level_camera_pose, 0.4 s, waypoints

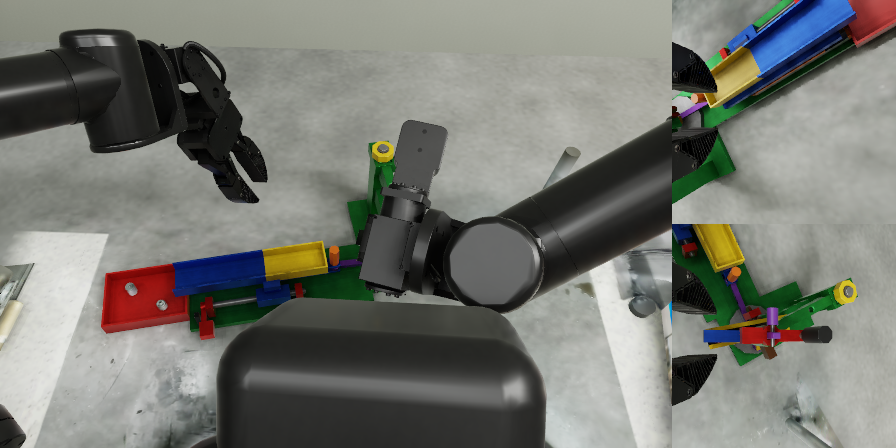R 86 609 397, 13 85 51, 96 2 -28, 36. L -130 640 536, 33 94 2, 26 -11 96, 32. Camera 833, 0 81 59, 100 0 0
R521652349513585551596502472036 L468660384533594502526489596032

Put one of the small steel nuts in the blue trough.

R521652349513585551596502473037 L428685362524597494532498595033
